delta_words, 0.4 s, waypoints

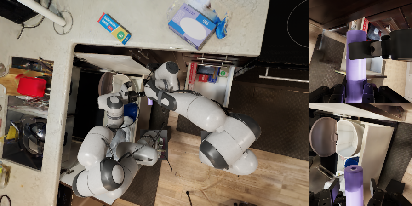R -298 1054 112, -56 82 -14, 82 57 3, 59. L -294 1061 58, 74 65 20, 65 -76 7, 27. Camera 1775, -24 97 -1, 97 24 0

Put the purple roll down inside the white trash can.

R right 36 up 46 away 9 tipaway 0 open 1 L up 1 near 2 tipaway 0 close 26
